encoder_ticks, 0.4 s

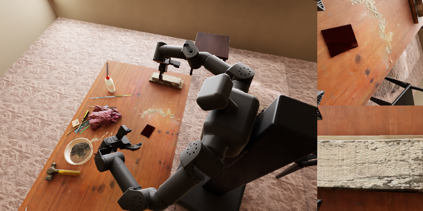R joints -86 -25 108 -27 109 -71 -34, 533 -387 36, -1 0 -100, -21 98 0, 108. L joints -39 50 -46 -84 19 -5 -85, 399 159 101, -27 -74 -62, -94 35 0, 108. Camera 49 486 1167, 28 -47 -84, -86 -51 -1
1066,1760,3281,1739,3288,1243,1661,108,1603,2617,1526,1093,2263,1997,1085,108

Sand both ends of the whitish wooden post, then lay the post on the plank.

1032,1725,3270,1675,3266,1207,1698,108,1603,2617,1526,1093,2263,1997,1085,108
